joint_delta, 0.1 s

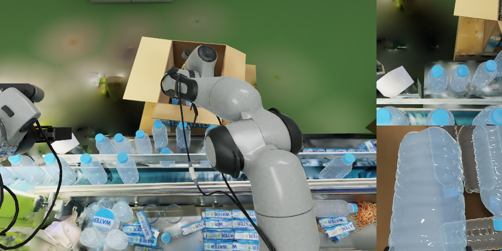R joints 11 61 6 -72 15 154 21, 798 -2 94, 31 28 -91, -28 -89 -36, 58. L joints 3 -65 6 -158 3 123 6, 349 296 507, 50 0 -87, -1 -100 0, 89. Camera 49 -30 1068, 49 -1 -87, -1 -100 0

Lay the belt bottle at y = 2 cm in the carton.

R514611492625482536479460
